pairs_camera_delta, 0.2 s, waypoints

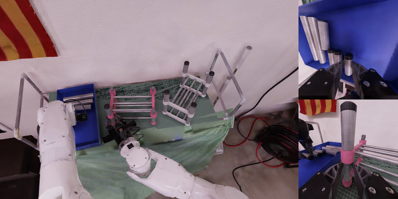R -166 83 843, -53 -58 62, 84 -46 29, 26. L -351 107 844, -25 21 95, 20 97 -16, 22. Camera 813, 0 -50 -87

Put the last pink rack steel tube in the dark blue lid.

R: position x=+1 y=-1 z=+4 rotation rx=-0.1 ry=-0.2 rz=-0.1 grip=-26 | L: position x=+3 y=-2 z=+2 rotation rx=+0.4 ry=-0.2 rz=-0.2 grip=+7
